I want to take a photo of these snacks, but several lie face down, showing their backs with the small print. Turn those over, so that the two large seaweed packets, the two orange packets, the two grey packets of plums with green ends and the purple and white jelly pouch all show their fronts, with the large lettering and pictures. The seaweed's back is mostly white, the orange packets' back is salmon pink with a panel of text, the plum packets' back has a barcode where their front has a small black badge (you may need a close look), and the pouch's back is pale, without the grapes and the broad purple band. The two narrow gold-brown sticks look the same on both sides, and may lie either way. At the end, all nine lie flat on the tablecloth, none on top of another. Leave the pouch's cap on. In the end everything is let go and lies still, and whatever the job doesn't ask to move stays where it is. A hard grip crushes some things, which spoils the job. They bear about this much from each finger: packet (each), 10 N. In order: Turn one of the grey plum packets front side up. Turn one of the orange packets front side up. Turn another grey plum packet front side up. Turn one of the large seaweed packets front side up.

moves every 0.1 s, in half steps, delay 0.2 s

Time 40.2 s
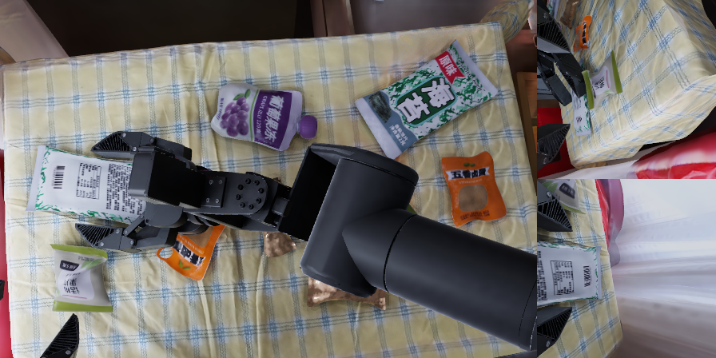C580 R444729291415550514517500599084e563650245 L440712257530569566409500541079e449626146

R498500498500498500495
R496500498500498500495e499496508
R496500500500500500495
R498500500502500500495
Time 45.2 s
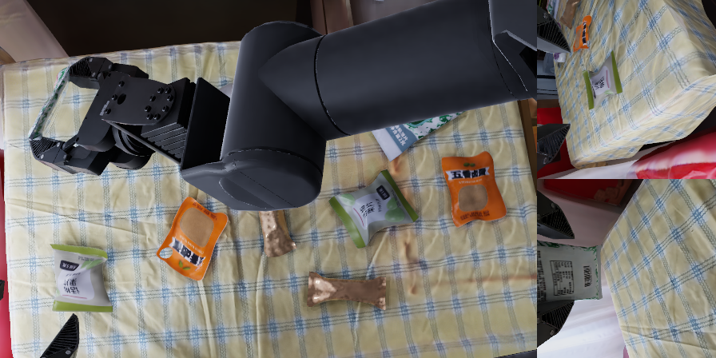C580 R440708305434569528460498408070e552609284 L440712257530569566409500541079e449626146

R494518504
R496514500498502498500
R496512504
R494512504
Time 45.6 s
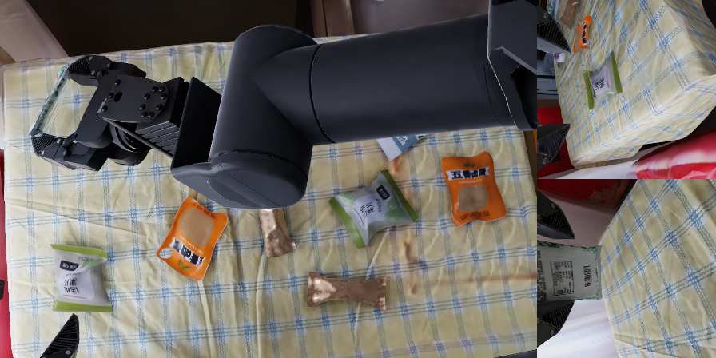C580 R440712307435570529459500409070e551616281 L440712257530569566409500541079e449626146

R496514502500502500500
R496510500
R496504496
R498500496
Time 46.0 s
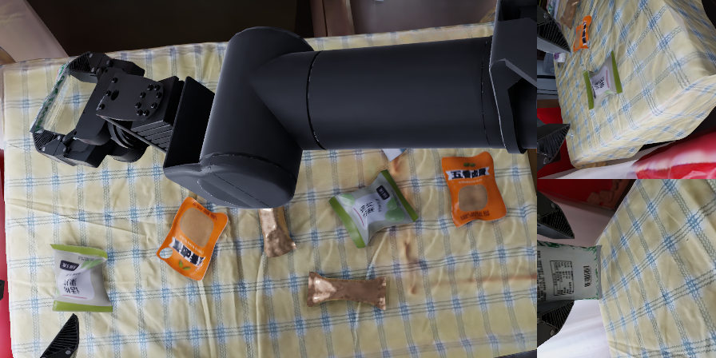C580 R439714309436571530459501409070e551621278 L440712257530569566409500541079e449626146

hold
hold
R500512498
R500524498
R521526487
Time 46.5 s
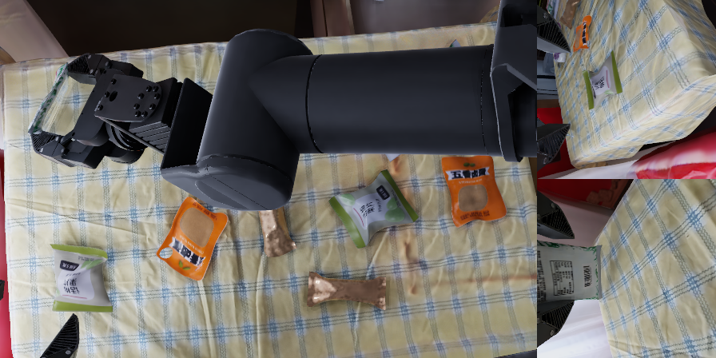C580 R439714309435570530459501409070e552623276 L440712257530569566409500541079e449626146

R538520474
R546524477
R543532479
R539538480498498498514
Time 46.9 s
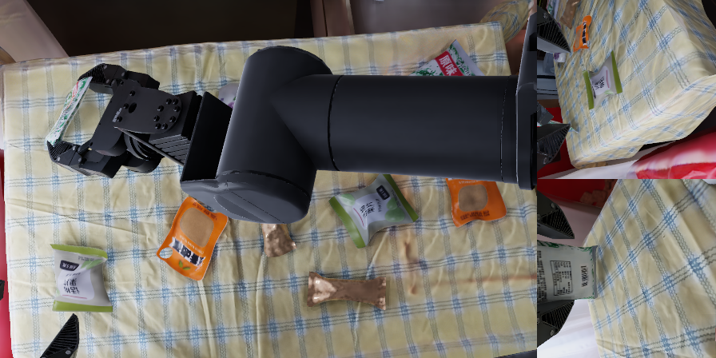C580 R443718307435570530459500409070e556628273 L440712257530569566409500541079e449626146

R535544480
R527544484500500500496e516528475
R527548486500500500495e512530473
R541532479496502500495
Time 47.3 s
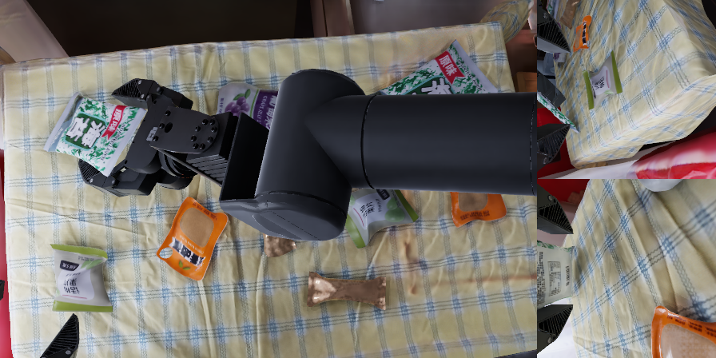C580 R450725303435570529460501409080e562631272 L440712257530569566409500541079e449626146

R556510475
R564502472500500500508
R566502466500500500509
R542502477500500500507
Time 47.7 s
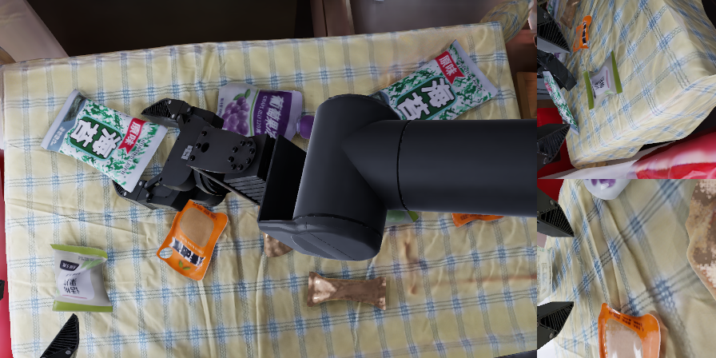C580 R459730300435571529459500409075e569634269 L440712257530569566409500541079e449626146

R539494478500500500512
R544482477500500500510
R539492482500500500508
R527450488
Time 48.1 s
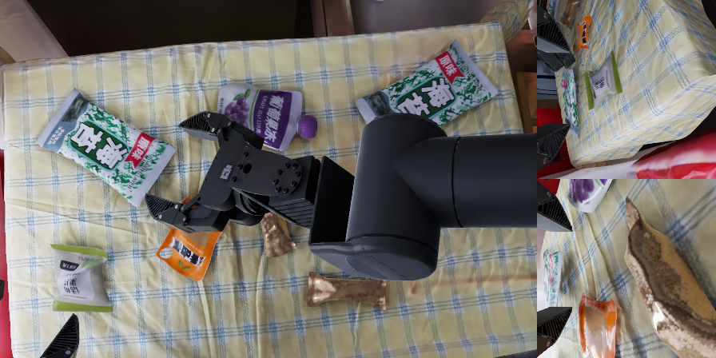C580 R467729295435570529459500409084e579634268 L440712257530569566409500541079e449626146

R527404488
R514426499
R502470506
hold
